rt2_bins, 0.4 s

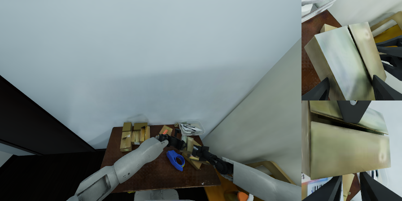R 401 -284 205, 71 32 -63, 71 -27 65, 24. L 420 -197 216, 7 -84 -54, -64 -45 62, 57. Base. Camera 156 61 932, 74 0 -67, 0 -100 0

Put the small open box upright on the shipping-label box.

0 108 88 122 128 131 112 188 115 86 121 128 129 112 97 128 128 128
